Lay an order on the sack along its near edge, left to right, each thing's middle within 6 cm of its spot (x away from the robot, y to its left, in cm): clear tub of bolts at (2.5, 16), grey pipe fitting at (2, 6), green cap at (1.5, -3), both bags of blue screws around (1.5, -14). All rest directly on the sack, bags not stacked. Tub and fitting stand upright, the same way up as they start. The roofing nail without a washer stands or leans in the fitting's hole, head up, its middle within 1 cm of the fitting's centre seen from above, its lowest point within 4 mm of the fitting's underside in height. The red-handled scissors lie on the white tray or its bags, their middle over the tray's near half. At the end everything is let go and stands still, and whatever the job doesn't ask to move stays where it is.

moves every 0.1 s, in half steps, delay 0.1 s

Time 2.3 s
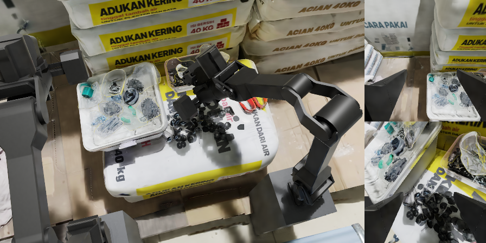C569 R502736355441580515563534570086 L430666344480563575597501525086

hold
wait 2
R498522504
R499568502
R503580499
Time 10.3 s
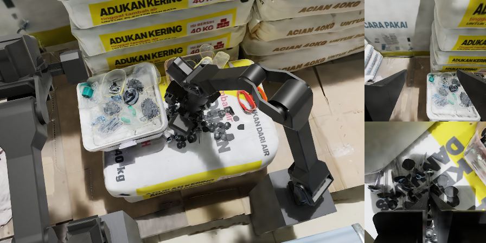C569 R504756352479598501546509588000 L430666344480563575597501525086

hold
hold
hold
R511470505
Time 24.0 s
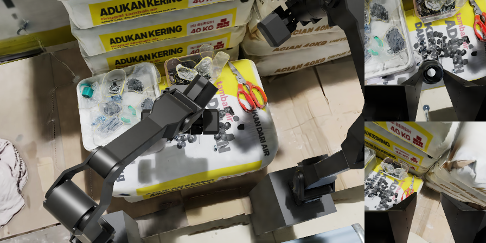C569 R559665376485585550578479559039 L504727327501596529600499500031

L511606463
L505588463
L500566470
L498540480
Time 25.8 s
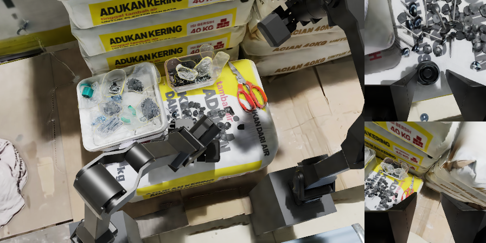C569 R559665376485585550578479559039 L506751320503595530600497500046

L493506495
L497506497
hold
L511468500501504498500
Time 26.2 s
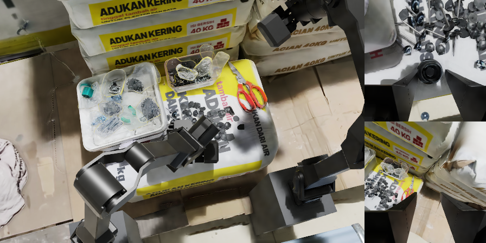C569 R559665376485585550578479559039 L505752319502596529600498500045

L519436497503508499500
L553420507508520497495
L580426516510530496495
L585436520509532495494
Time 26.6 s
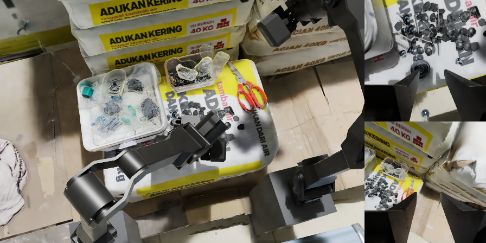C569 R559665376485585550578479559039 L514739320507594532599496488038

L576442516509528495500
L542468509505516498500
L514490502
hold
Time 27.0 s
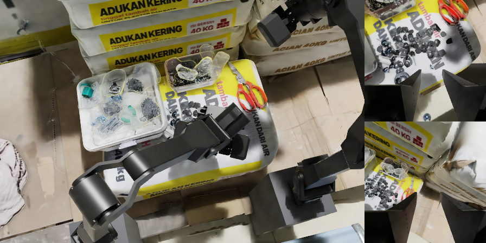C569 R559665376485585550578479559039 L524732321514593534597495475035

hold
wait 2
L502502501
L504508502498508499500
L506518502499518497500
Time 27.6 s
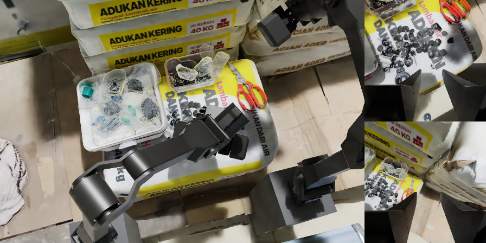C569 R559665376485585550578479559039 L524733322514593534597495474035

L507526505500528496500
L509530504502536494500
L509532504505542493500
L510534502508548492500
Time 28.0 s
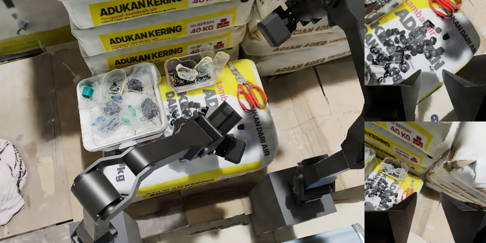C569 R559665376485585550578479559039 L525738322525592530588491453035

L509532504511550489500
L506532500513550490500
L503528497515550489500
L502522496520548489500
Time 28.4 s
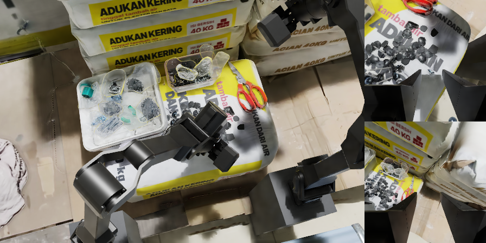C569 R559665376485585550578479559039 L525744321542587526565491425035

L502516496520544489500
L499512497519538491500
L498508495518532492500
L497506497515524495500
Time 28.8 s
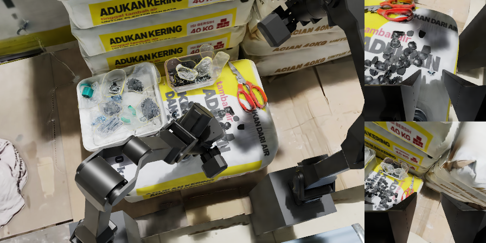C569 R559665376485585550578479559039 L524747320555580524542498409035

L499504497508514497500
hold
hold
hold
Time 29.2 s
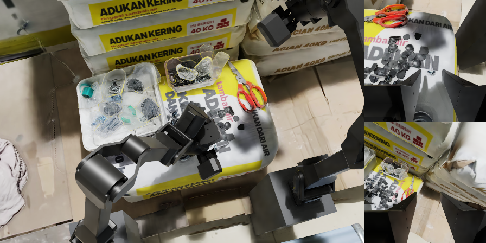C569 R559665376485585550578479559039 L524748320558578523536500407035

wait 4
L507508503
L516518504
L516514504
L510516502
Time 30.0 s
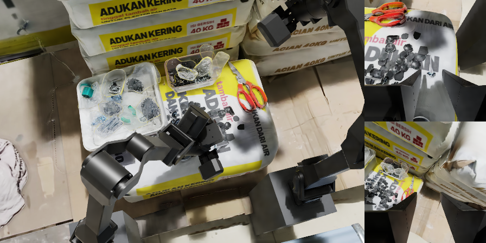C569 R559665376485585550578479559039 L526750320558578522536500407035

L509522504503502499500
L507518503
L504514502
L502512501
